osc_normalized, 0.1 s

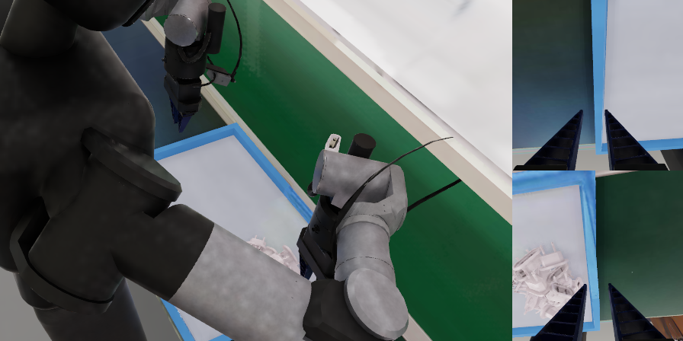R 290 -202 75, -14 3 -99, -10 -100 -1, 31. L 275 298 84, -13 2 -99, -9 -100 -1, 31. Camera -44 -566 955, 34 56 -75, 85 -52 0

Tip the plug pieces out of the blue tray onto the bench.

[0.006, 0.005, -0.013, 0.000, 0.000, 0.000, 0.42, -0.005, 0.001, -0.012, 0.000, 0.000, 0.000, 0.43]
